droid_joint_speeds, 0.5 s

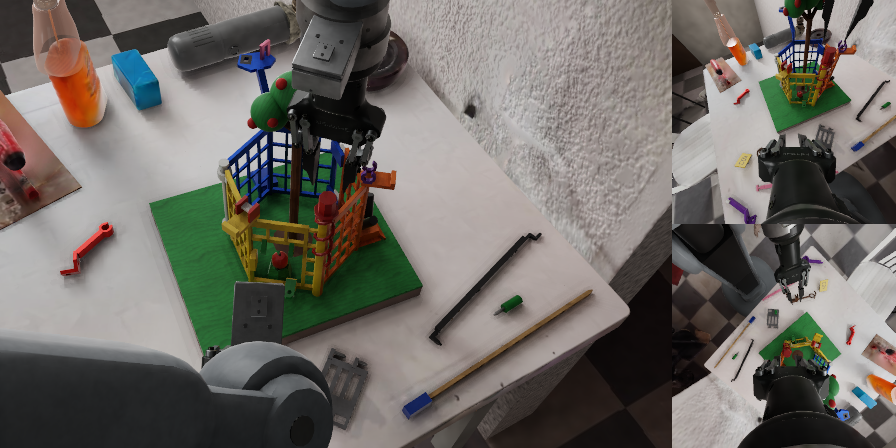R joints 49 75 -88 85 29 -6 -74, 481 -29 267, 0 0 -100, 63 78 0, 32. L joints 139 51 -69 -135 -128 -8 -55, 378 100 137, 52 -14 -84, -36 -93 -7, 29. Camera 66 184 845, 51 -28 -81, -38 -92 8

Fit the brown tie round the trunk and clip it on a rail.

[0.05, 0.03, -0.08, 0.00, 0.07, 0.03, 0.05, 0.68, -0.03, -0.10, 0.12, 0.07, -0.08, 0.30, 0.21, 0.70]
